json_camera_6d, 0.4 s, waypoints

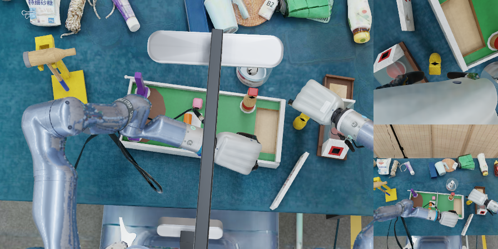R 309 -30 1193, 0 28 96, -81 -56 17, 40, tips -7 92 121, -23 123 145, -25 79 89, -39 79 74, -58 82 68. L 135 72 1142, 17 15 97, 88 41 -22, 29, tips 3 95 121, 24 119 144, 24 77 86, 39 75 74, 56 75 66. Camera 1244, 0 -28 -96
{"right": {"position": [0.309, -0.030, 1.193], "rotation": [-0.588, 0.777, -0.224, -0.809, -0.564, 0.167], "gripper": 0.040, "thumb": [-0.007, 0.092, 0.121], "index": [-0.023, 0.123, 0.145], "middle": [-0.025, 0.079, 0.089], "ring": [-0.039, 0.079, 0.074], "little": [-0.058, 0.082, 0.068]}, "left": {"position": [0.135, 0.072, 1.142], "rotation": [0.436, -0.898, 0.063, 0.884, 0.414, -0.218], "gripper": 0.029, "thumb": [0.003, 0.095, 0.121], "index": [0.024, 0.119, 0.144], "middle": [0.024, 0.077, 0.086], "ring": [0.039, 0.075, 0.074], "little": [0.056, 0.075, 0.066]}}

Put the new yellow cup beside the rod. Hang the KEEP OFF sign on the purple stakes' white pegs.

{"right": {"position": [0.309, -0.031, 1.193], "rotation": [-0.589, 0.776, -0.225, -0.808, -0.566, 0.165], "gripper": 0.046, "thumb": [-0.007, 0.093, 0.120], "index": [-0.023, 0.122, 0.145], "middle": [-0.025, 0.079, 0.089], "ring": [-0.039, 0.079, 0.074], "little": [-0.058, 0.082, 0.068]}, "left": {"position": [0.294, 0.127, 1.159], "rotation": [0.494, -0.848, -0.192, 0.838, 0.523, -0.154], "gripper": 0.037, "thumb": [0.003, 0.096, 0.121], "index": [0.024, 0.119, 0.144], "middle": [0.024, 0.077, 0.086], "ring": [0.039, 0.075, 0.074], "little": [0.056, 0.075, 0.066]}}
